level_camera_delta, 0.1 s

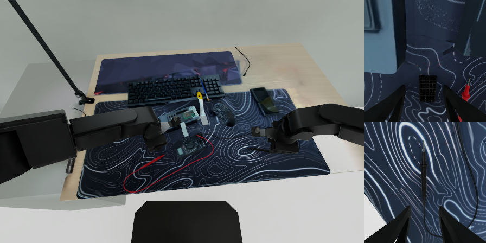R 324 549 220, 0 100 1, 15 -1 99, 40. L -102 583 250, 1 100 1, 45 1 -89, 54. Base. Camera 601, 0 86 51, 100 0 0

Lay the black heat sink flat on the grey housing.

R500500500500500500499 L499503496499501501499 B500500500
